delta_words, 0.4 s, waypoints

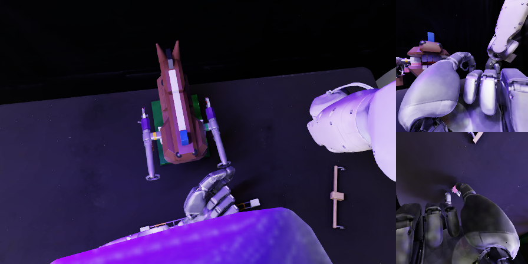R 344 772 373, 42 90 -13, -30 0 -96, 28, tips -49 -73 195, -45 -112 199, -27 -77 97, -7 -80 92, 12 -87 82. L 57 643 217, 32 -77 55, 84 50 20, 0, tips -40 88 182, -40 99 188, -27 81 96, -7 82 90, 12 88 79. Camera 798, 0 91 42, 100 0 0

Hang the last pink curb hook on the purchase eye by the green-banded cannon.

R left 1 down 6 tipleft 1 open 2t500499500i500501500 L right 0t500499500i500499500m500500500
